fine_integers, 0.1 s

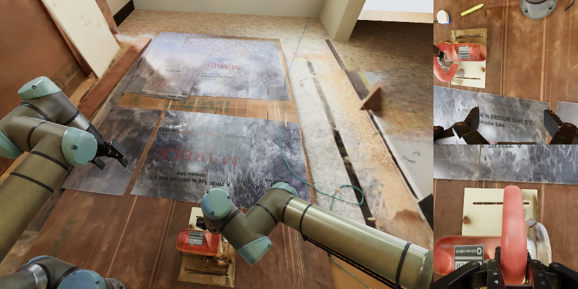R 234 28 162, 17 0 -99, -2 -100 0, 30. L 339 381 362, 0 -30 -95, 0 95 -30, 86. Camera -79 13 974, 67 5 -75, 9 -100 2
23419,2802,16198,31290,-329,2705,2955,33947,38067,36194,49,-31022,4843,8643

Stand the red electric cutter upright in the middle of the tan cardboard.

23494,2992,16702,31716,-389,2604,0,33950,38060,36191,67,-31020,4853,8604
